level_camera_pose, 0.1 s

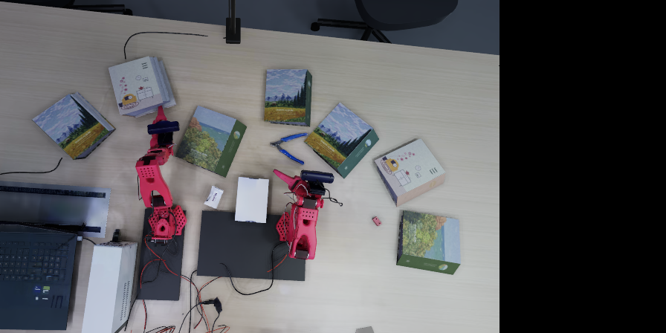R 199 907 119, 7 88 47, 87 18 -46, 115. L -236 923 335, -13 28 95, 32 -90 31, 7. Camera 945, 5 98 17, 100 -5 0
R550727280507588547587518454115 L441731334487528595532410531007

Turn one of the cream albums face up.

L440733334487534593531412536003
